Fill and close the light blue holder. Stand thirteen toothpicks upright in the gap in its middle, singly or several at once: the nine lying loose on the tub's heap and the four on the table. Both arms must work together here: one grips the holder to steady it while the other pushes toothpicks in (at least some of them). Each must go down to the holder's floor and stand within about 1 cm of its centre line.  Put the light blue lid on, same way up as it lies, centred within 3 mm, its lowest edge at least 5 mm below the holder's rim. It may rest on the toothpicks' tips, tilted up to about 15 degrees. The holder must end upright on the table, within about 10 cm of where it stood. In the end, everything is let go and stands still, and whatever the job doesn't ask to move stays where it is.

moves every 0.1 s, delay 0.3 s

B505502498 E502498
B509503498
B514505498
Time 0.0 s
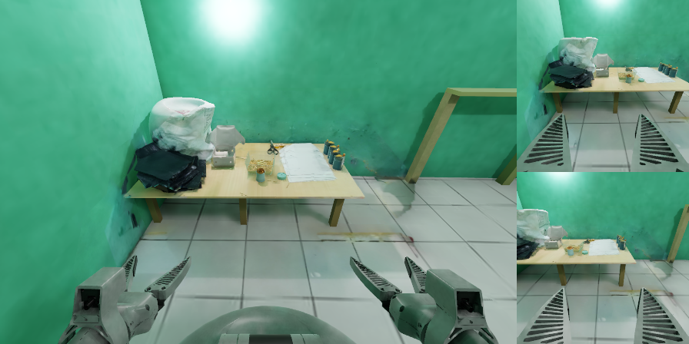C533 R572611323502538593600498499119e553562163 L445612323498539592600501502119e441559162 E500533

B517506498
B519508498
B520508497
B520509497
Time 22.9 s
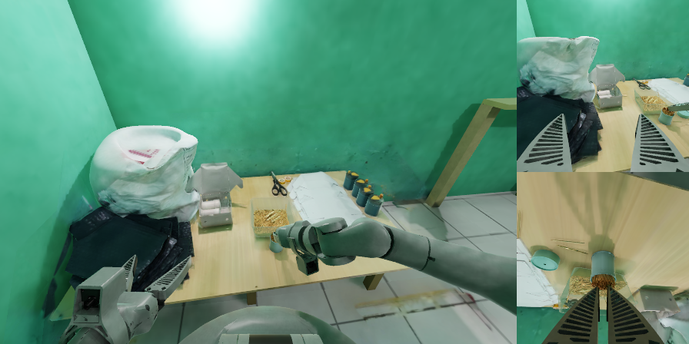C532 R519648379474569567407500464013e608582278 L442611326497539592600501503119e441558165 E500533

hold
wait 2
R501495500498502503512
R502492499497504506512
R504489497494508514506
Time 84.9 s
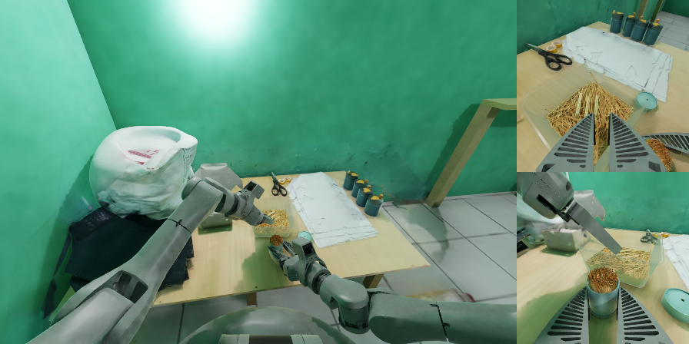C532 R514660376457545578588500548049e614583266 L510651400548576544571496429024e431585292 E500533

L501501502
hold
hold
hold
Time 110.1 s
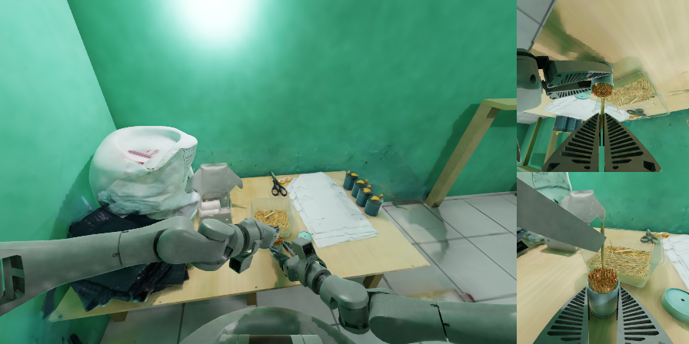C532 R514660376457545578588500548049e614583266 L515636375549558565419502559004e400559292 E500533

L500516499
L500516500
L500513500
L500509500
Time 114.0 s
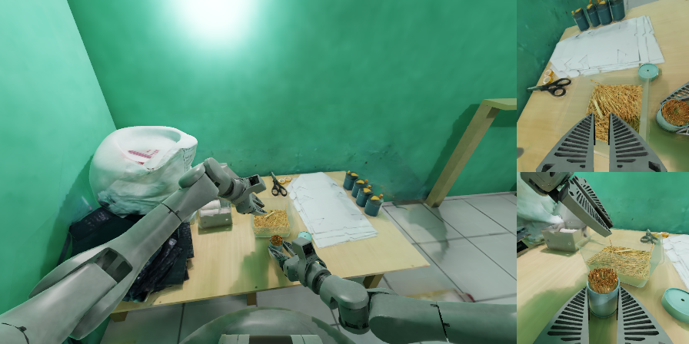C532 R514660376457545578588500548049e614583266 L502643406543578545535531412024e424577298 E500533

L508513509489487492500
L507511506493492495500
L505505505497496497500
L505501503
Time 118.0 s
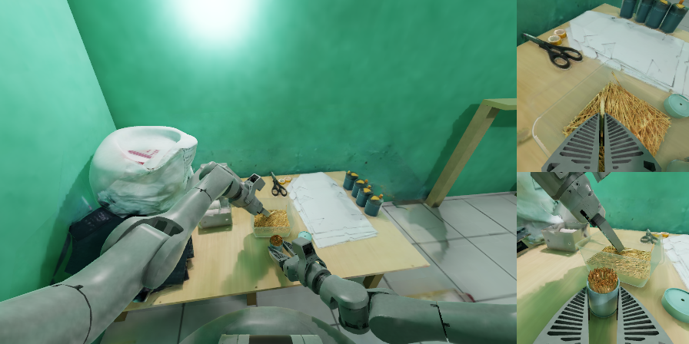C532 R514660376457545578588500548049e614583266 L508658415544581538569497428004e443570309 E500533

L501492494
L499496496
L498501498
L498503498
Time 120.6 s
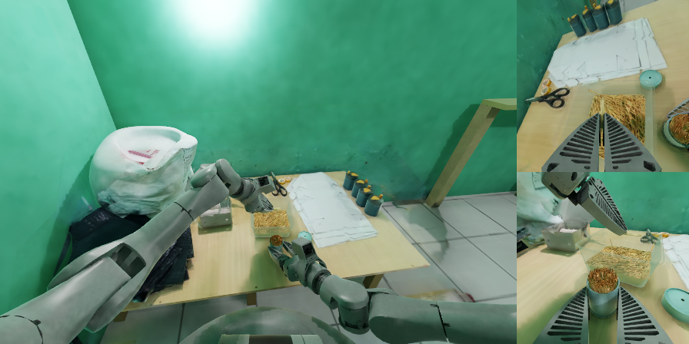C532 R514660376457545578588500548049e614583266 L510642407545576548521543412004e426576299 E500533

L498494482519522515500
L499495480518522515500
L498495481518521516500
L499496480518521516500
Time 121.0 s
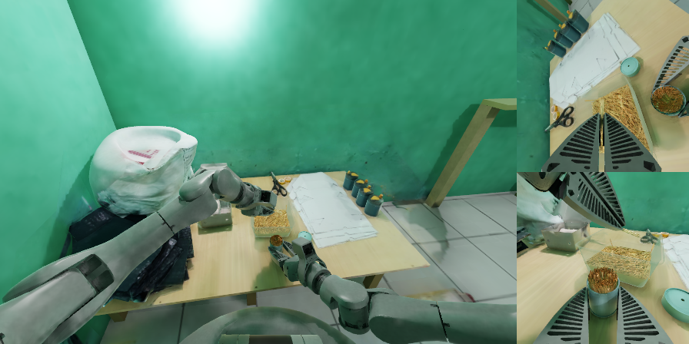C532 R514660376457545578588500548049e614583266 L511638401546571553483566427004e416575295 E500533

L500496481519521517500
L499496482519521517500
L500496482518521517500
L499497483518520517500
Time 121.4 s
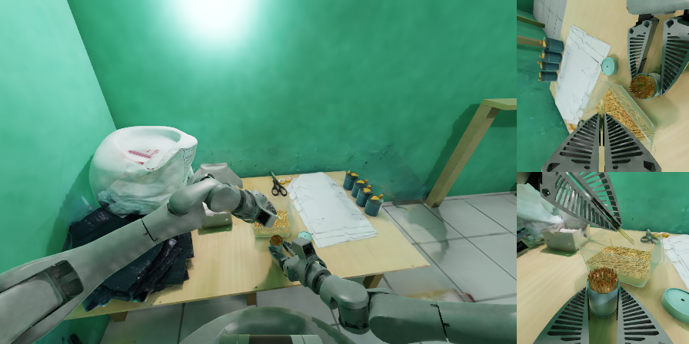C532 R514660376457545578588500548049e614583266 L512636393547567557448573456004e409571292 E500533

L500498483518520517500
L500499483518520518500
L500499484518519519500
L500499485518519519500
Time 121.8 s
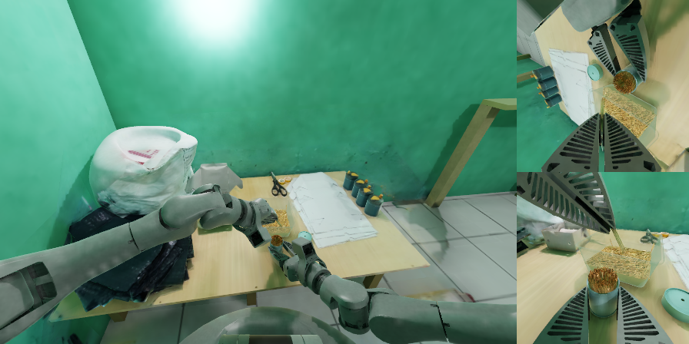C532 R514660376457545578588500548049e614583266 L513634386549564560423564495004e403567290 E500533

L501500487518519518500
L500501488518519519500
L500502490515516517500
L500501492513514515500
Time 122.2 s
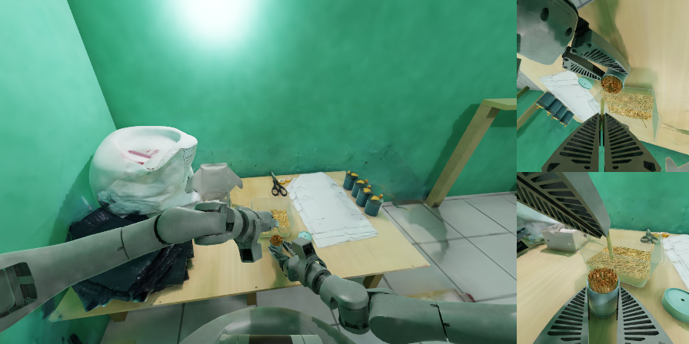C532 R514660376457545578588500548049e614583266 L514634379549560563413537532004e401563290 E500533

L500501495510510511500
L500501496506506507500
L500500498503503503500
hold
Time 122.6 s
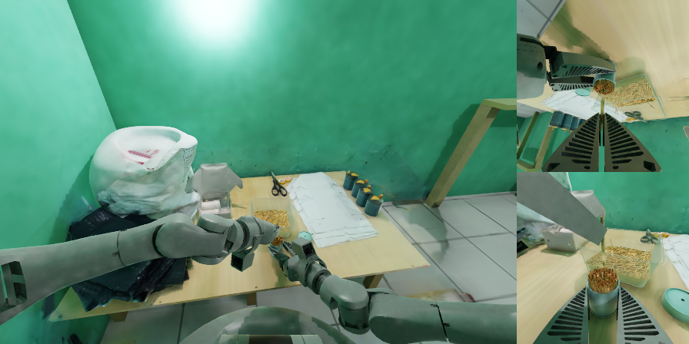C532 R514660376457545578588500548049e614583266 L515634376549558564417508556004e400561290 E500533

hold
hold
hold
hold
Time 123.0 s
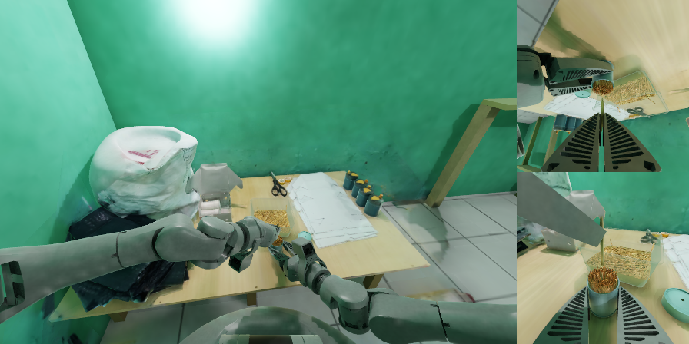C532 R514660376457545578588500548049e614583266 L515634375549558565419503559004e400561290 E500533

hold
L500501500
L500502501
L500506501
L500509501
L501511500
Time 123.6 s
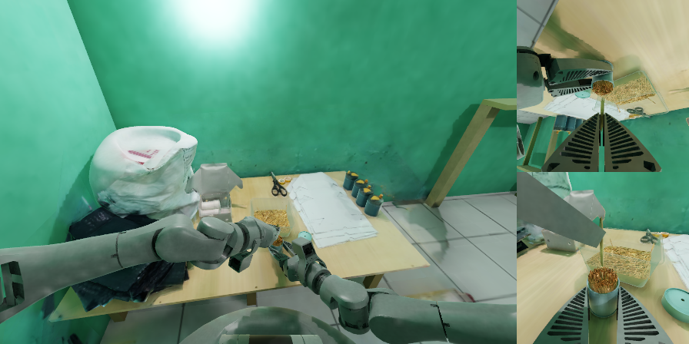C532 R514660376457545578588500548049e614583266 L515634375549558565420502559004e400561290 E500533

L501512500
L501514500
L501516500
L500516499
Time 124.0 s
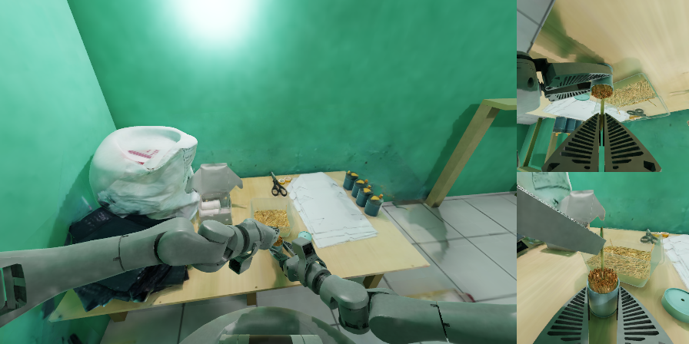C532 R514660376457545578588500548048e614583266 L515637375549558565420502560004e400562290 E500533

L500516499
L500512499
L501509499
L501505500500500500509
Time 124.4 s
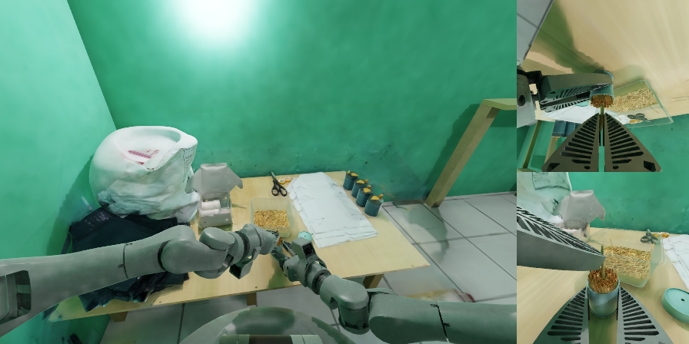C532 R514660376457545578588500548048e614583266 L515643375549558565420502560004e401565290 E500533

L501502500500500500509
L500501500500500500506
hold
hold
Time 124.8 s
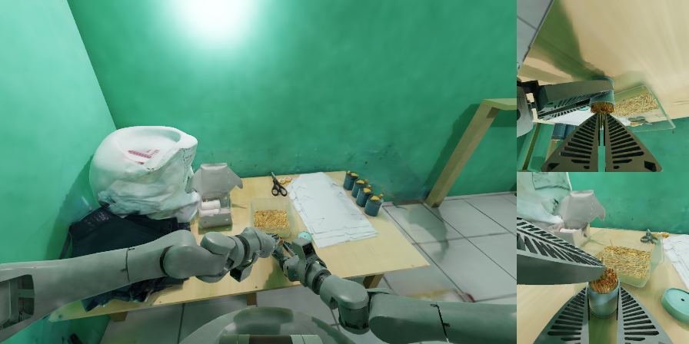C532 R514660376457545578588500548048e614583266 L515646375549558565420502560009e402566289 E500533

hold
hold
hold
hold
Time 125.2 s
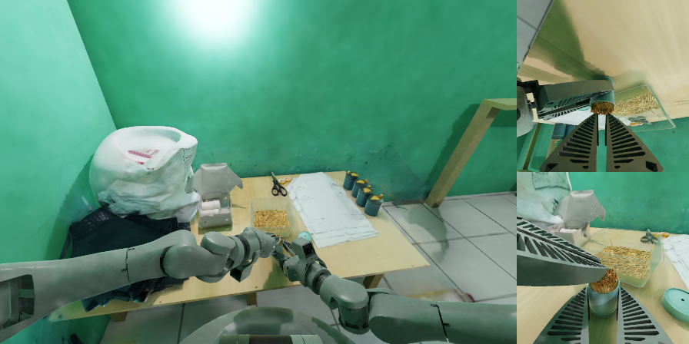C532 R514660376457545578588500548048e614583266 L515646375549558565420502560012e402566289 E500533

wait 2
R500500500500500500516 L499495499
R500500500500500500516 L498491497
R500500500500500500510 L491482493
L485477490
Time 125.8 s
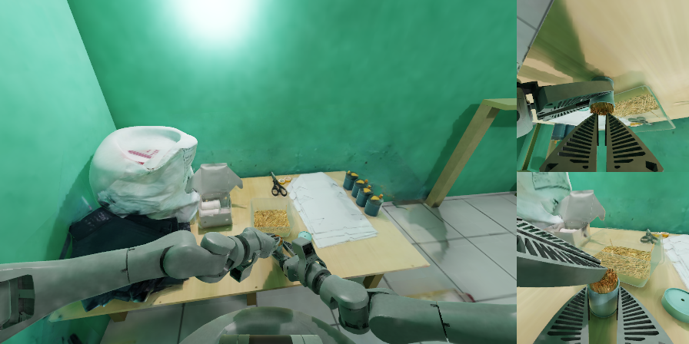C532 R514660376457545578588500548052e614583266 L515646375549558565420502560012e402566289 E500533

R502498497 L477476484
R503497494 L472477480
R506495490 L471485480
R507494486 L473491483
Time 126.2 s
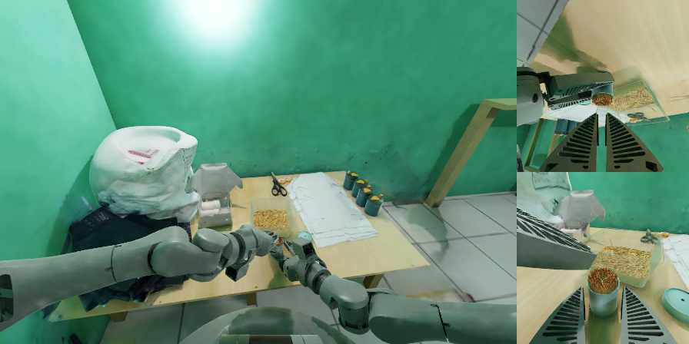C532 R514660376457545578588500548064e614582266 L512638371550557565420502560012e397562286 E500533

R509490483 L482496488
R510487481 L489498492
R509488484 L495498496
R507490487 L498498498
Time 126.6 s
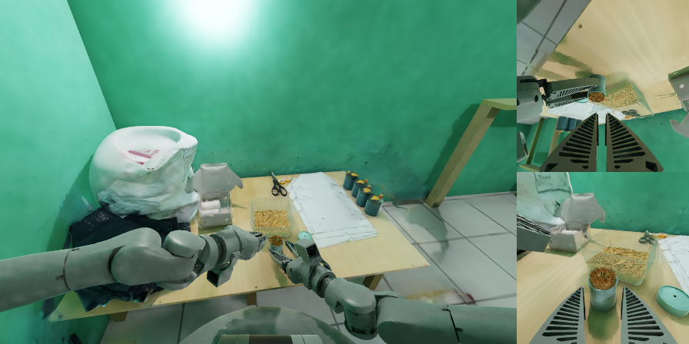C532 R516658372457545578588500548064e617580264 L502633364550558565420502560012e389554279 E500533

R504495493
R502500497
R500501498 L500498501
R500501498 L500498501
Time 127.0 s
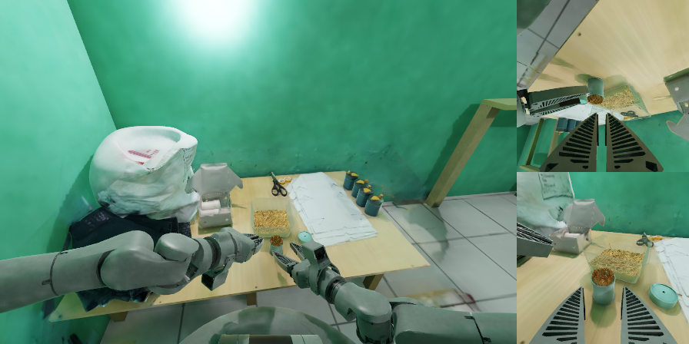C532 R519653367457545578588500548064e621576261 L500633362549558565420502560012e388552277 E500533

R500501498
R500501498
R500501498
hold
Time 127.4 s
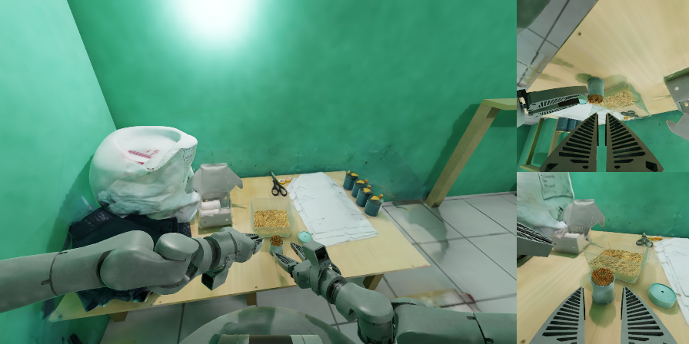C532 R519653367457545578588500548064e622575260 L500632363549558565420502560012e388552277 E500533

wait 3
R502496501500498499500
R504491502499496498500
R513484509497491496500
R520479517496487494500
R533477530496484493500
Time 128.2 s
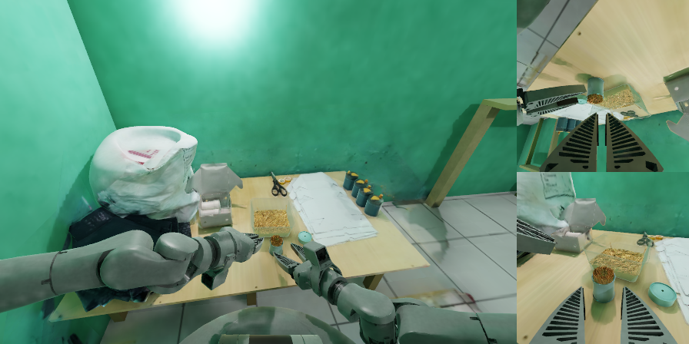C532 R519653366457546578587500549064e622575260 L500632363549558565420502560012e388552277 E500533

R538480535496481492500
R545488541496482492500
R545495542496482493500
R540503539497480494500
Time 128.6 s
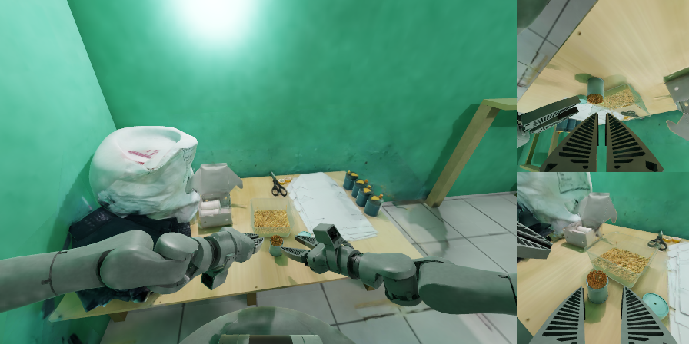C532 R527647370444555562573498568064e628563263 L500632363549558565420502560012e388552277 E500533

R534508535497480496500
R523512526498482497500e466523543
R514514519499484498500e459524542
R504519503497489500500
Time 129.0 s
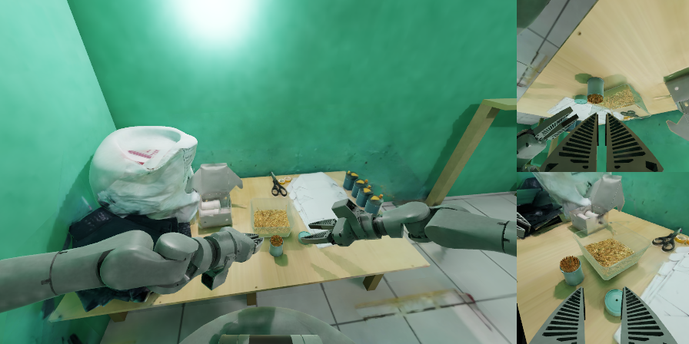C532 R544649382435565539550498586064e624562275 L500632363549558565420502560012e388552277 E500533

R499514500498493500500
R496506500500496500500
R497502500
hold
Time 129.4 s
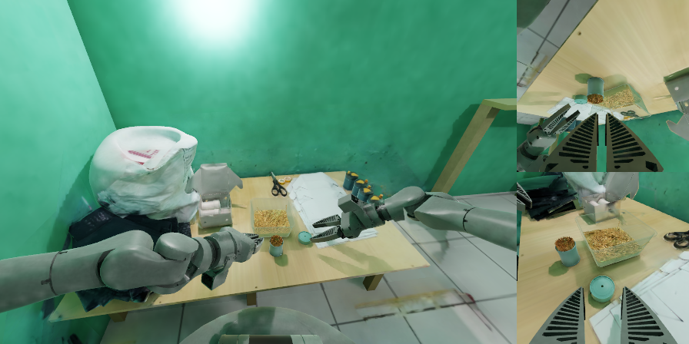C532 R551656387431568524532500595064e612569288 L500632363549558565420502560012e388552277 E500533

hold
hold
hold
R497503501
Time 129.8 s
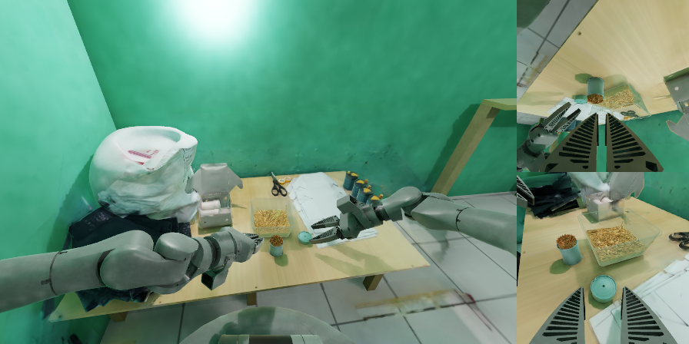C532 R550657387430568522530500595064e609570290 L500632363549558565420502560012e388552277 E500533

R494506502
R491509503
R489510504
R489510503
R490509503
R492507502
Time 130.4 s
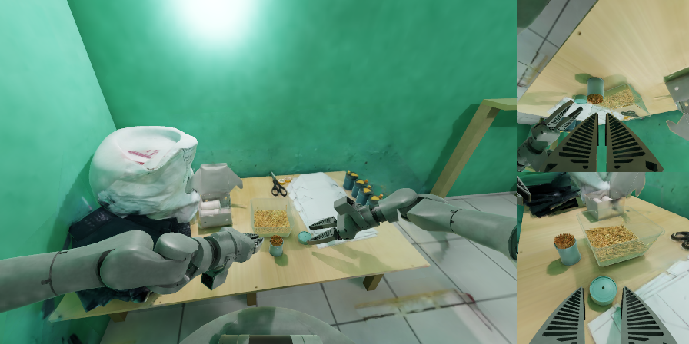C532 R548659388430568522530500595064e607572291 L500632363549558565420502560012e388552277 E500533

R492506502
R495504502
R497502501
R499501500500500500486
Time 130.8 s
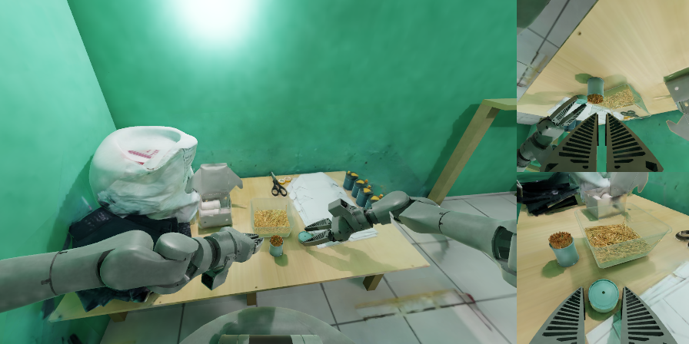C532 R544663389430568522530500595064e603574293 L500632363549558565420502560012e388552277 E500533

R500500500500500500486
R500500500500500500494
hold
hold
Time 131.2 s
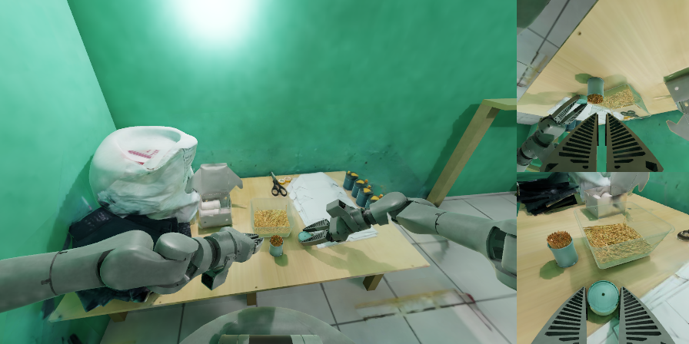C532 R543664389430568522530500595055e602574293 L500632363549558565420502560012e388552277 E500533

hold
R500500500500500500506
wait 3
R500495500
R499490499501502500500
R499481497502506501500
R499475494502509502500
R496472489502512503500
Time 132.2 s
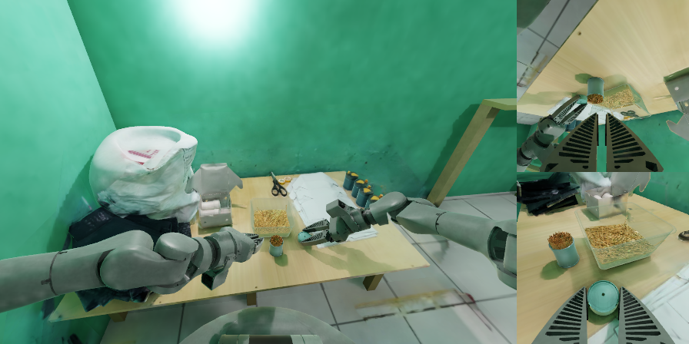C532 R543663388430568522530499595054e604574292 L500632363549558565420502560012e388552277 E500533

R493469486503515504500
R488473482503516504500
R485478481503516504500
R479482481504515505500
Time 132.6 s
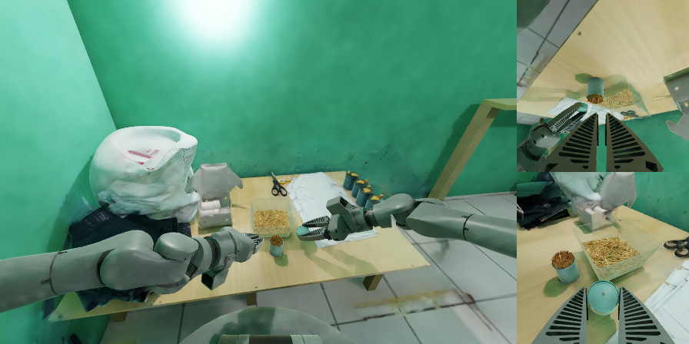C532 R540652387432564535543497590054e617568281 L500632363549558565420502560012e388552277 E500533

R475485481504515506500
R471489482504515507500e502509478
R470493483504514507500e497517482
R470503481503513507500
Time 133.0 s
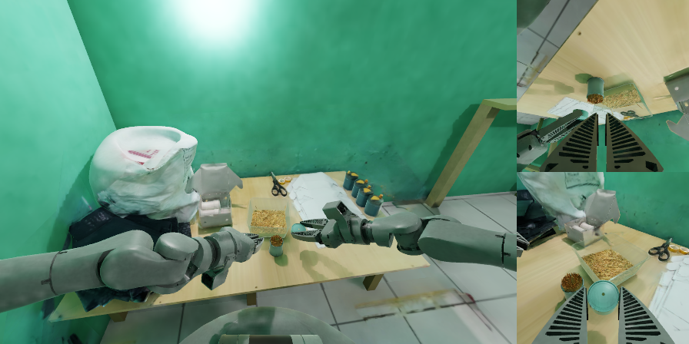C532 R532644381439557555564495577054e626564268 L500632363549558565420502560012e388552277 E500533

R470504485503512507500
R474503490503509506500
R479503492502506505500
R487502495501504504500
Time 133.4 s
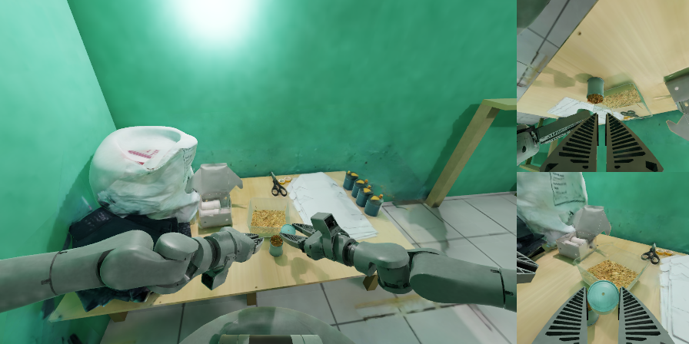C532 R522641377448547571579496561054e625569262 L500632363549558565420502560012e388552277 E500533

R492502497501503502500
R497501499
hold
hold
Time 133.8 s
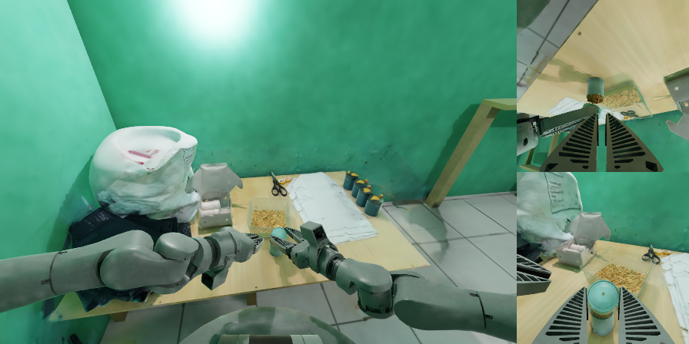C532 R515642375451542577584499554054e622576261 L500632363549558565420502560012e388552277 E500533

hold
R500503501
R500507501
R500509500
R499508500
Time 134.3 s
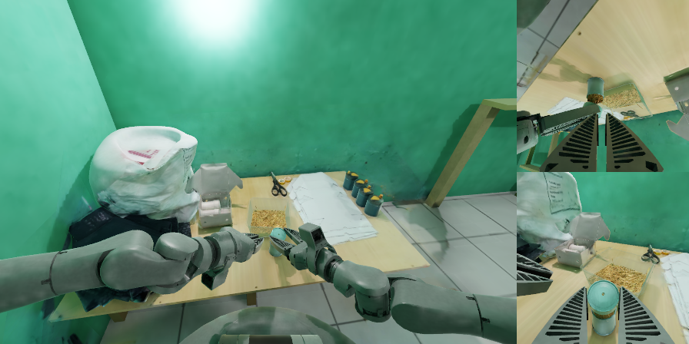C532 R515642375452542577585499553054e621577260 L500632363549558565420502560012e388552277 E500533

R499506500
R499505499
R499504499
R499503500
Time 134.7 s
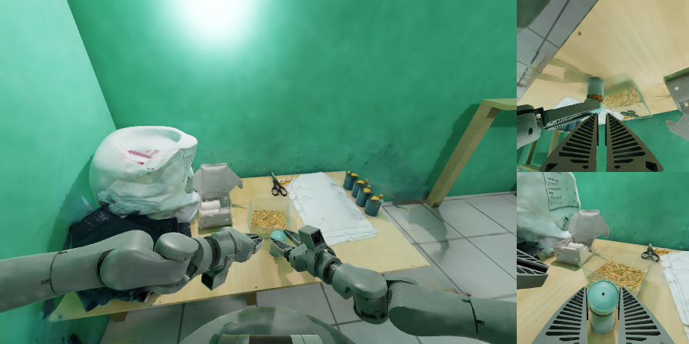C532 R515645375452542577585499553054e620578260 L500632363549558565420502560012e388552277 E500533

R498502501
R497501502
R497500502
R497500503
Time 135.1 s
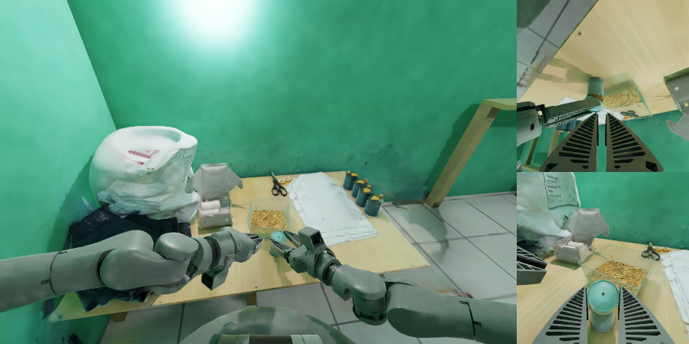C532 R515647375452542577585499553054e619579260 L500632363549558565420502560012e388552277 E500533

R498501504495499497500
R498502504490499495500
R498497505490499494500
R499497505490500493500
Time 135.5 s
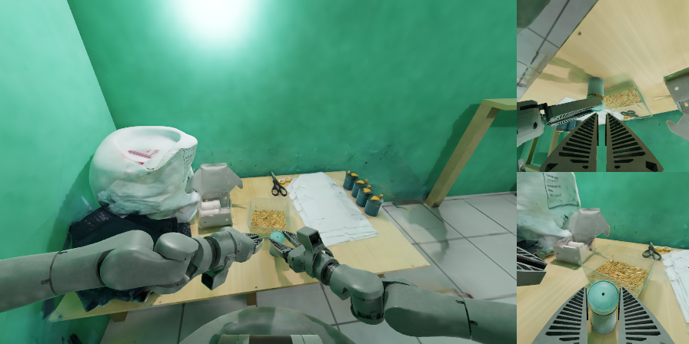C532 R514648375452543576585499553054e618579262 L500632363549558565420502560012e388552277 E500533

R499496505491500493500
R498497505492499494500
R498497504493499495500
R499497504495500496500
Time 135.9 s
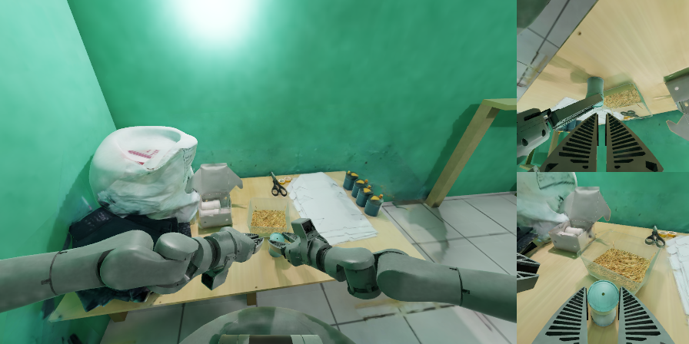C532 R514650376457559568585500553054e618577269 L500632363549558565420502560012e388552277 E500533

R500498504498500498500
R500499503
R500500501
R500501501
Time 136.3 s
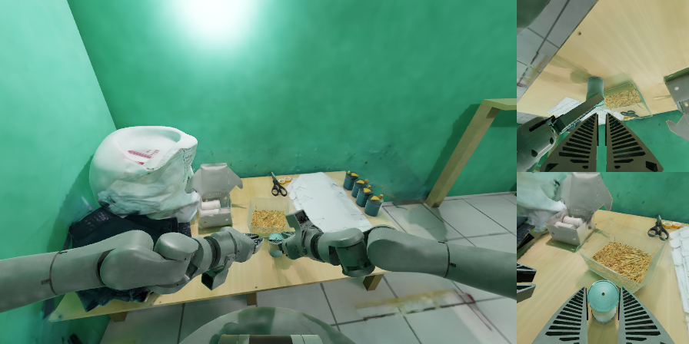C532 R513650377460568562584500554054e616576275 L500632363549558565420502560012e388552277 E500533

hold
hold
hold
hold
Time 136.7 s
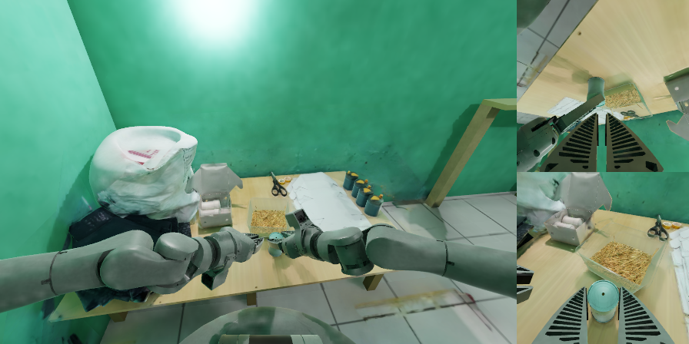C532 R513650377461568562584500554054e615576276 L500632363549558565420502560012e388552277 E500533

R500500499499500500514
R500500499500500500510
R500500500500500500505
hold
hold
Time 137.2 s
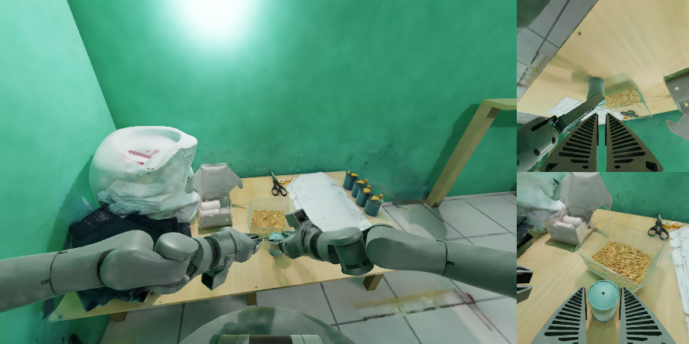C532 R513650377461568562584500554058e615576276 L500632363549558565420502560012e388552277 E500533

hold
R502496497
R504493494
R508485489
R510480485
